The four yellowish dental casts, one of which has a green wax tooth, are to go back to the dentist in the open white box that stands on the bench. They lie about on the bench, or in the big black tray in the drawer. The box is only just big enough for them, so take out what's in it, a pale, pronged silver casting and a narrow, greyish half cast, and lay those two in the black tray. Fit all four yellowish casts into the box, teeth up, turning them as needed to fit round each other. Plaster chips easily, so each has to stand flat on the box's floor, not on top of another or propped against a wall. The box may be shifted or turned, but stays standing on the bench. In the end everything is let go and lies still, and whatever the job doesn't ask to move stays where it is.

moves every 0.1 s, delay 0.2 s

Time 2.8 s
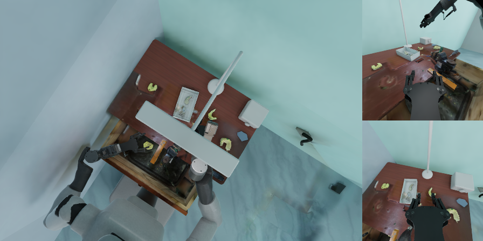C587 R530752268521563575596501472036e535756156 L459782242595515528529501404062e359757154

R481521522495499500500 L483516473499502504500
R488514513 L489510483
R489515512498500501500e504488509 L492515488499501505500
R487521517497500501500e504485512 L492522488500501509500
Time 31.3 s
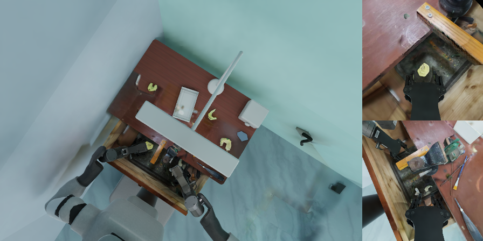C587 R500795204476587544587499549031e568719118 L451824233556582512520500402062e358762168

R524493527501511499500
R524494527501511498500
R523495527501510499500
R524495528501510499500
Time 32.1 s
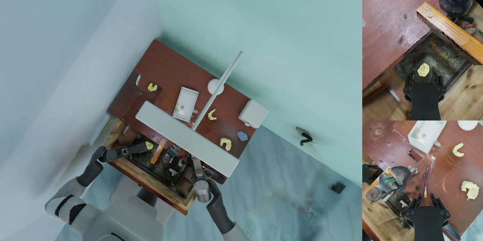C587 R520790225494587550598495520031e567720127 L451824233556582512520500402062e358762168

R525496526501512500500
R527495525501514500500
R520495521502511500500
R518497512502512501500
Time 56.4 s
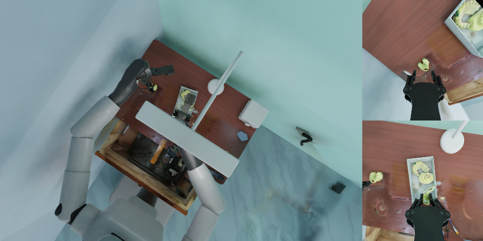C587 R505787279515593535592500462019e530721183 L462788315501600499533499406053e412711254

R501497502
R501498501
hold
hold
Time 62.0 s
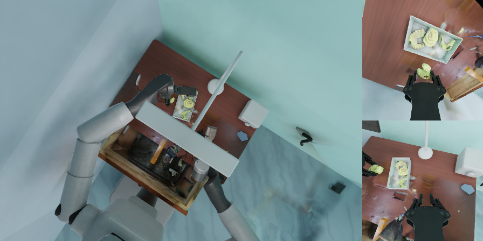C587 R532778255517577562597499474023e563721146 L487784295501600498502498400045e424700251

L513500494501504499490
L513503493501504499490
L515503492500505499490
L512501494500504499490e511497495
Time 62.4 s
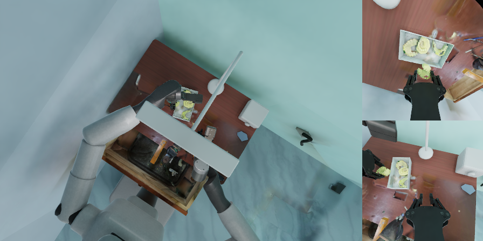C587 R531778255517577562597499474023e563721146 L493785291500600499493499400045e429699249

L509500496e509495495
L506499500502502500490
L506499500
L506499499501502500490
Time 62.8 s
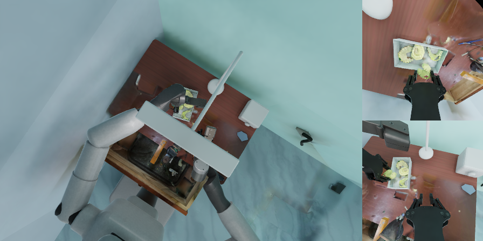C587 R531778255517577562597499474023e563721146 L498787287500600498488498401045e433699247

L507499498
L507499498501502500490
L504498500
L502498501
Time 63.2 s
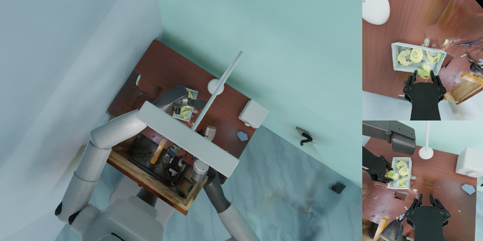C587 R531778255517577562597499474023e563721146 L500788286500600499485499401045e435700247

L501497502
L501497502
L501497502
L501497502
L501497502
L501498502
hold
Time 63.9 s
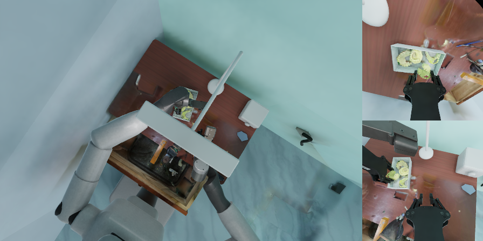C587 R531778255517577562597499474023e563721146 L500788286500600499484499401045e436700246

hold
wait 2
L501509500500499499490
L501517500
L499520498499498500490
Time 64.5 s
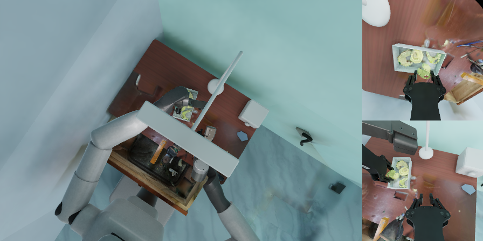C587 R531778255517577562597499474023e563721146 L501788287500600500485500401045e436700246

L499516499
L500512498
L500510499
L501509499
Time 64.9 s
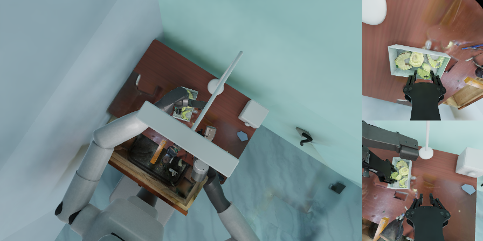C587 R531778255517577562597499474023e563721146 L501794287501600500486500401045e436704246

L500509499
L500507499
L500506499
L500507499
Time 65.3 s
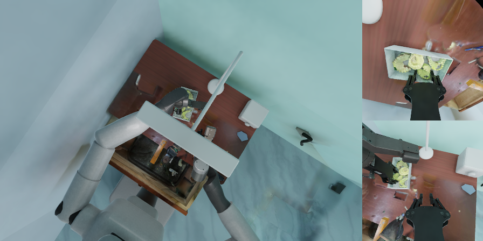C587 R531778255517577562597499474023e563721146 L501798287501600500486500401045e437706246

L500505499
L500502499
hold
hold
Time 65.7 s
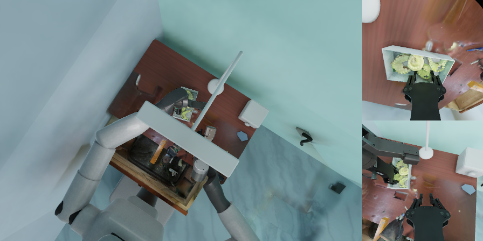C587 R531778255517577562597499474023e563721146 L501799287501600500486500401045e437707246

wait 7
L500501499499500500514
L500501499499500500505
hold
L500499502
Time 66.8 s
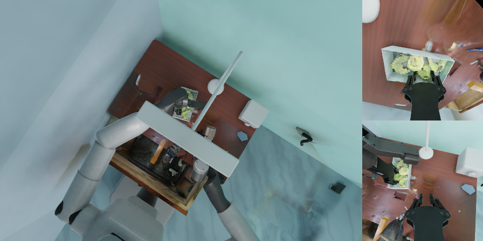C587 R531778255517577562597499474023e563721146 L501800286501600499486499401050e437707246

L500499502
hold
hold
L500489501
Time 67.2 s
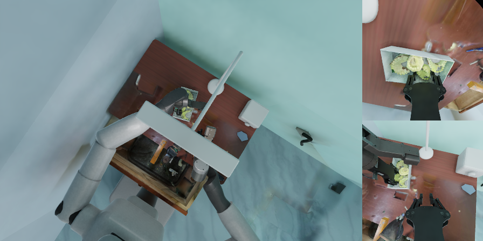C587 R531778255517577562597499474023e563721146 L501800286501600498487499401050e437707246

L500478501
L500472501
L499472501
L491477506
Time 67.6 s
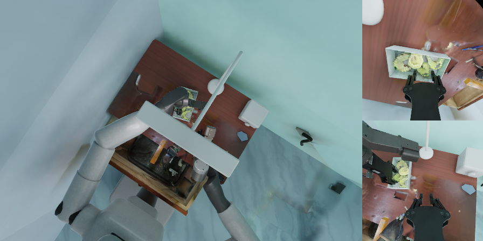C587 R531778255517577562597499474023e563721146 L501794286501600498486498401050e436704246

L483482511501499499500
L477485513500498498500
L479486511499498498500
L483488510
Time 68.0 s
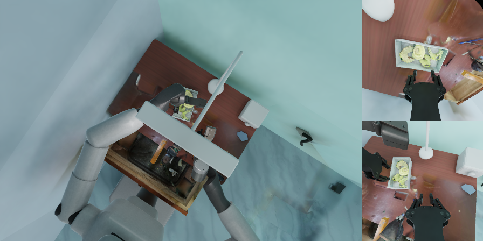C587 R531778255517577562597499474023e563721146 L496786289502600499487499401050e431698248

L490493505500499499500
L484489509500498498500
L476483513500498498500e477484504
L483487511e485487501
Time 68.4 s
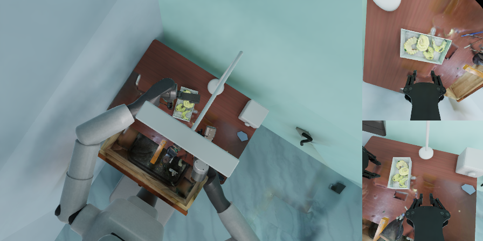C587 R531778255517577562597499474023e563721146 L490782293504600499489499401050e424694250

L494496504
hold
hold
hold
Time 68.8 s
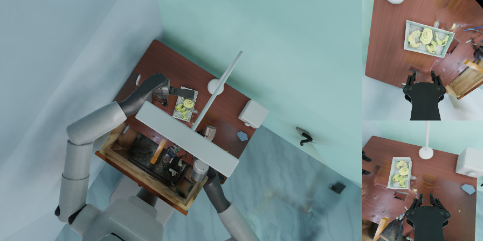C587 R531778255517577562597499474023e563721146 L485778296505600499491499400050e419691251

hold
hold
hold
hold
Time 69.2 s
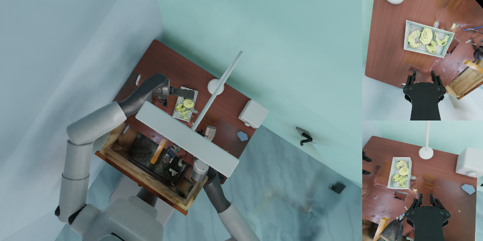C587 R531778255517577562597499474023e563721146 L485778296505600499491499400050e419691251

hold
hold
hold
hold
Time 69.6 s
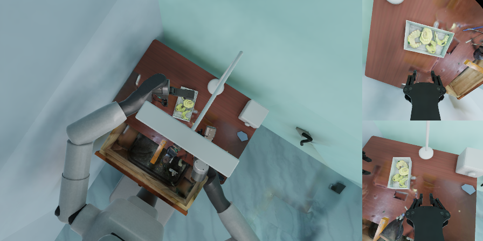C587 R531778255517577562597499474023e563721146 L485778296505600499491499400050e419691251

hold
hold
hold
hold
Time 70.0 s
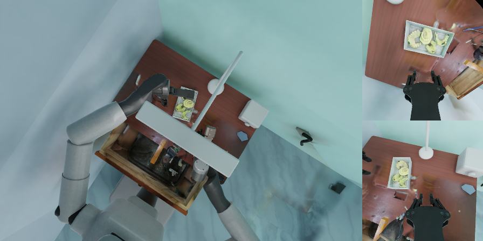C587 R531778255517577562597499474023e563721146 L485778296505600499491499400050e419691251

done
